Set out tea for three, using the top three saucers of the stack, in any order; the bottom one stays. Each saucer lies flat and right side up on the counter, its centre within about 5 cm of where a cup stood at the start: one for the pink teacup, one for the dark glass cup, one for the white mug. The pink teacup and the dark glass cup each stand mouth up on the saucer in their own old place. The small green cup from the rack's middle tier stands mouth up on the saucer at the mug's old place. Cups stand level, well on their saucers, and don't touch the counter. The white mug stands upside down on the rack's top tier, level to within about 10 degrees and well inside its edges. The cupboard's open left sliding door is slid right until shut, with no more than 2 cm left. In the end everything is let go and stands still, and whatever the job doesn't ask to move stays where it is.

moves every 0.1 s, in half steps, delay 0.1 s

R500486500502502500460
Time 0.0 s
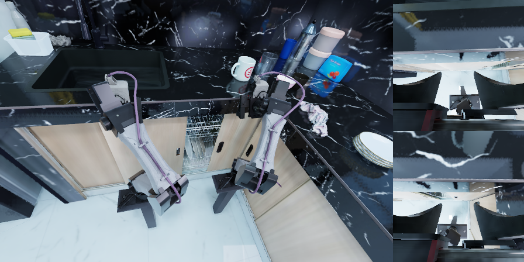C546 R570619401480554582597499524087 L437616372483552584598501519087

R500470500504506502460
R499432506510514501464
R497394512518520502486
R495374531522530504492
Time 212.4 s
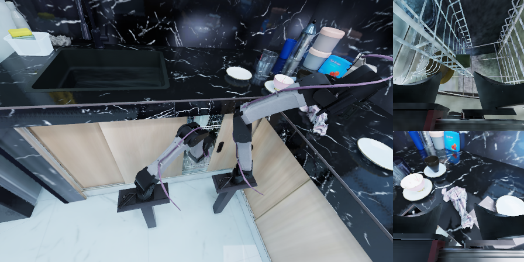C546 R630576374567521571573499432086 L544709441513515598535407510086

L508508497
L506504497
L504502498
L504502498
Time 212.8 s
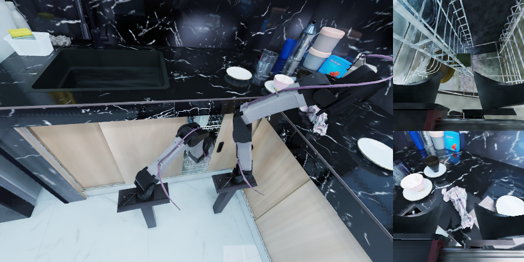C546 R630576374567521571573499432086 L545709441514516598536407510086

hold
hold
hold
L500500502500492496500
L502502502499484494500
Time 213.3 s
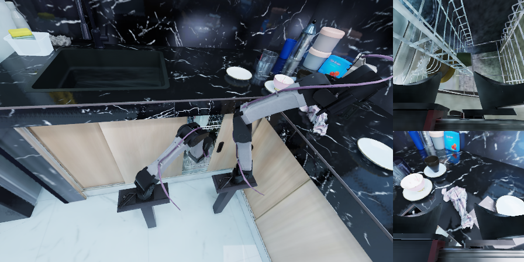C546 R630576374567521571573499432086 L545710441515517597536407511086

L507500507499474490500
L505498510501466490500
L505492516505474489500
L500488522507484493500
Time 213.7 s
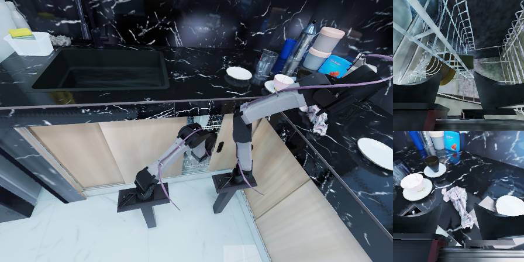C546 R630576374567521571573499432086 L547711443506518598532407515086

L494494527510490499500
L494498527510494503500
L490498521509494505500
L488498519507494507500
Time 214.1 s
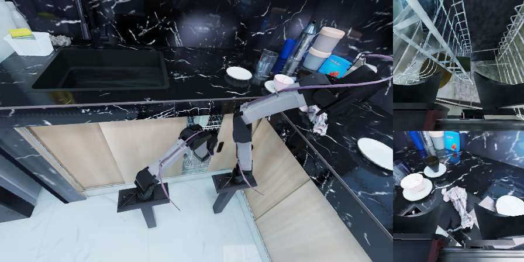C546 R630576374567521571573499432086 L549710446503514599528405512086

L490494519509494509500
L492492521509496509500
L490496517507496509500
L489498515505496510500
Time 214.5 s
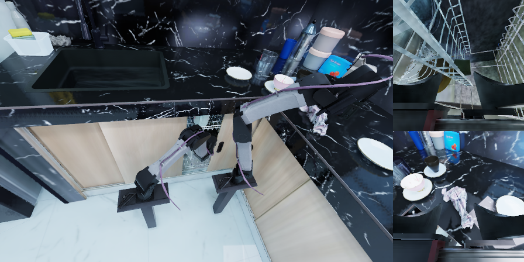C546 R630576374567521571573499432086 L548710449502510599530405509086

L494496517507496507500
L495496511505496508500
L495496507503496506500
L494496505503498506500
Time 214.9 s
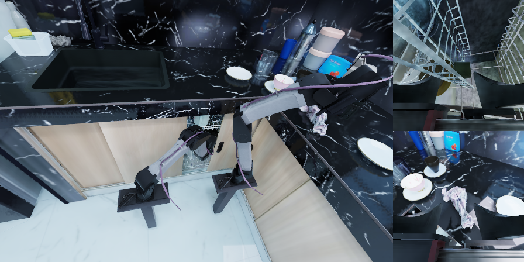C546 R630576374567521571573499432086 L548710451501509600532405508086

L494496505
L494496505
L494496503
L494496503
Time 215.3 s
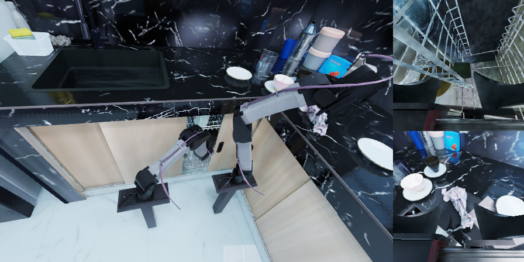C546 R630576374567521571573499432086 L548710451501508600533406507086

L496498500
L496500500
hold
hold
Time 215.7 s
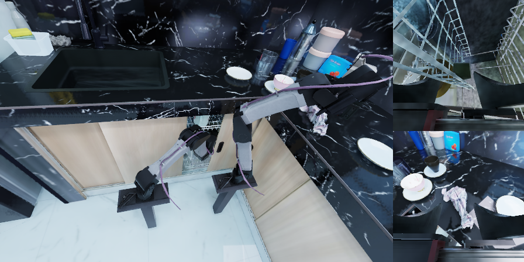C546 R630576374567521571573499432086 L547710451501508600534406507086

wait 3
L498502500498500502500
L498506500498500504500
L496510502497500508500
L496516502493500513500
L496516502493500513500
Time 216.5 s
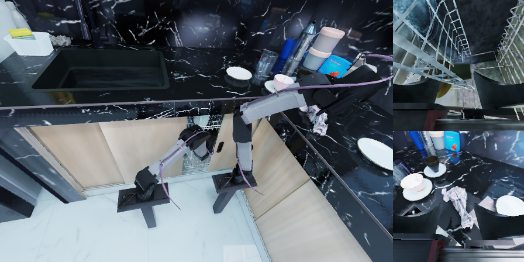C546 R630576374567521571573499432086 L547710451500507600535407507086

L498508502497500508500
L496506500497498506500
L492508499497498506500
L487508495496494504500
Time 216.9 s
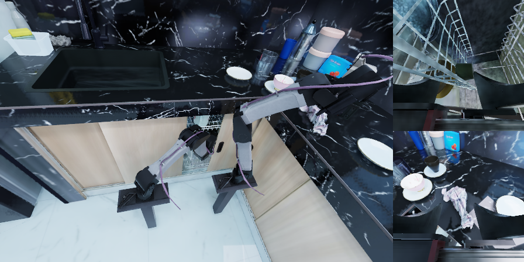C546 R630576374567521571573499432086 L547711452499509600538408508086

L481508494496490504500
L477510492496488504500
L475510488496488504500
L475512486494488503500
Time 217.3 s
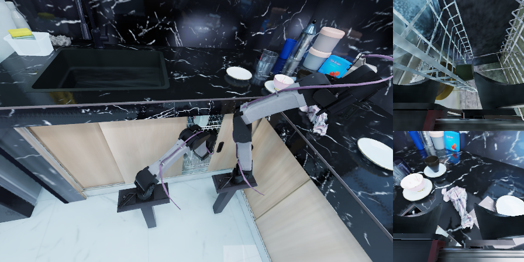C546 R630576374567521571573499432086 L545711452496509600538408509086

L476512484494488503500
L474512482494488503500
L474512480494488503500
L476512478492488503500
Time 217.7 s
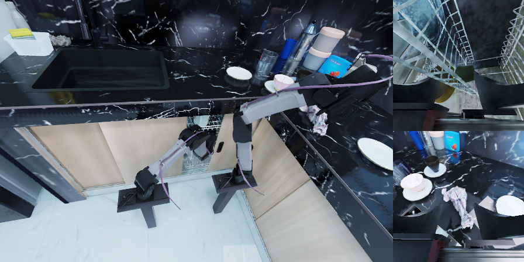C546 R630576374567521571573499432086 L542711452489508599536408512087

L478512476492488505500
L482510480492492505500
L480508480493490507500
L478508478493490507500
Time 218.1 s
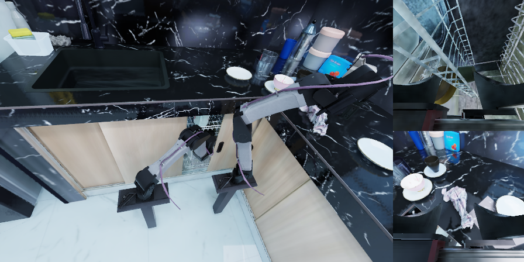C546 R630576374567521571573499432086 L540711451485509598534407514087

L478508478493490507500
L480508480493492507500
L484506483493494507500
L487506485493496507500
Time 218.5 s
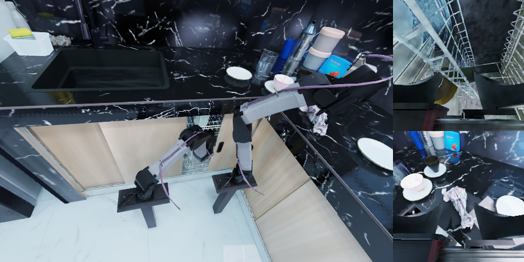C546 R630576374567521571573499432086 L538712450481509598534407515087

L489504487495498507500
L491504487495498507500
L491508487493498507500
L495504490494498505500
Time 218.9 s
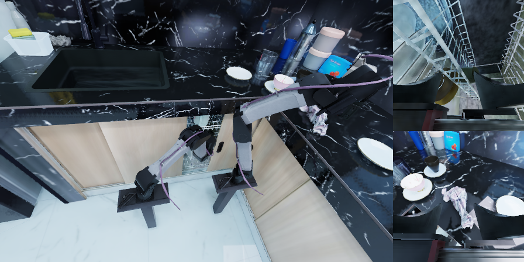C546 R630576374567521571573499432086 L537712449480510597534408517087

L499502494
L502502496
hold
L504500498
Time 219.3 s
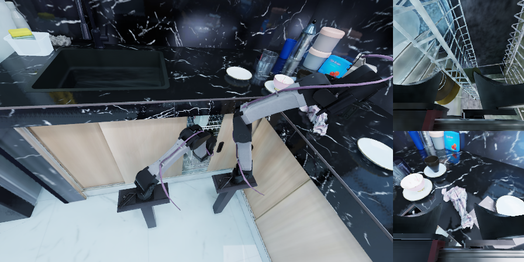C546 R630576374567521571573499432086 L536712448478512597536408519087

L504500500
hold
L504500502
L504500500
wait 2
L502500504
L502502504500502502500
L503504506
L505504508500502504500
L501506508500500504500
L497504508500498504500
L491506507500494504500
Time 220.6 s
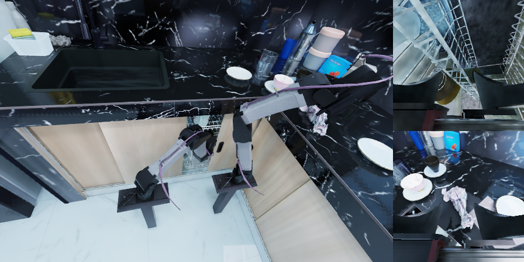C546 R630576374567521571573499432086 L536712448478512597536409519087

L485506507500492502500
L480506506500490502500
L476506506498488502500
L472506505498486502500
L472504505500486502500
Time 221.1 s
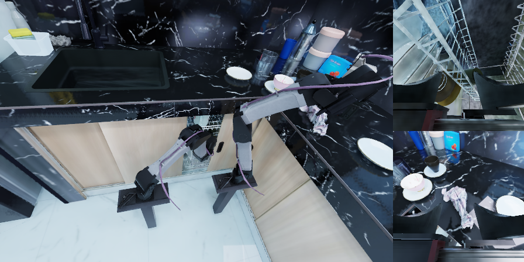C546 R630576374567521571573499432086 L534713448475513596537409521087

L470496507502486500500
L465498507502484502500
L460494506502482502500
L458496506502480502500
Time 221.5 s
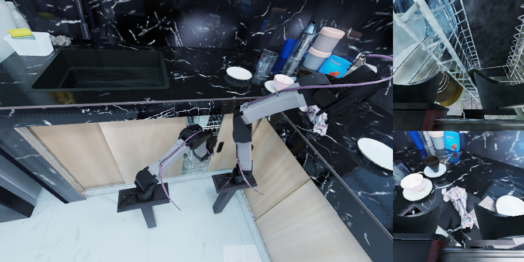C546 R630576374567521571573499432086 L534714448474513596538410523087

L462494504506480497500
L466492503507482493500
L478490500513484487500
L492486497516488476500
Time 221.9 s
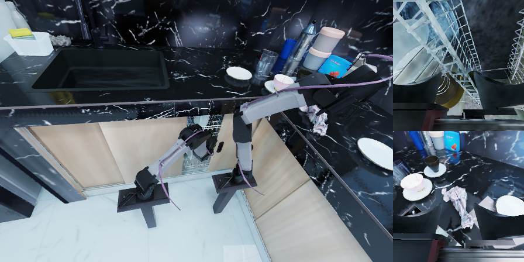C546 R630576374567521571573499432086 L532714447470513594537411524087

L502482496519492470500
L507486493519494466500
L507494493516494472500
L509498489514496475500
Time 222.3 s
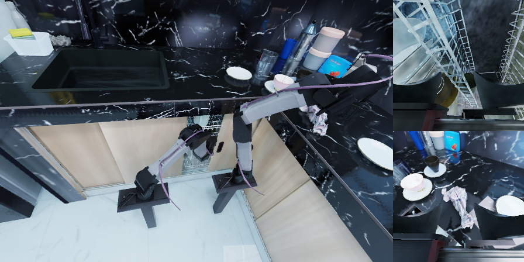C546 R630576374567521571573499432086 L532711448468510594527406520087

L513498489514498475500
L513498489514498473500
L509500491512498477500
L507500491510498479500
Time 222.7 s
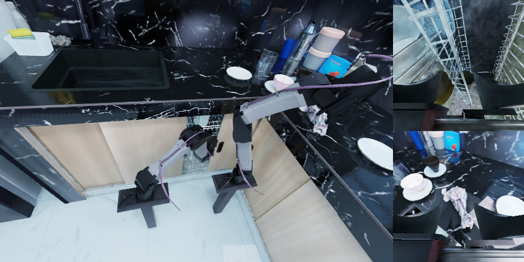C546 R630576374567521571573499432086 L534709447470509595519403515087

L507500491510498479500
L505502493508498481500
L505504493507498485500
L502504496507496489500
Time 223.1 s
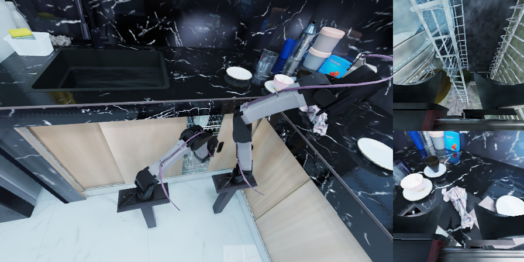C546 R630576374567521571573499432086 L535708446470509595513402513087

L502504496505496491500
L502506496505498491500
L502504496505498491500
L502504498505498491500
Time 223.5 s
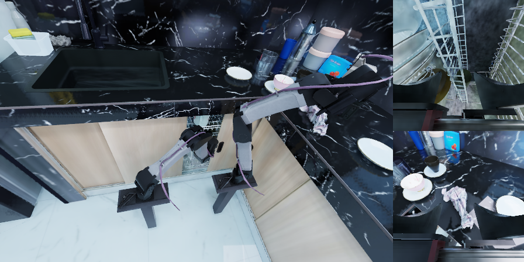C546 R630576374567521571573499432086 L535709446470509595512401513087

L502500500503498494500
L502494502504498496500
L502490504
L502494504
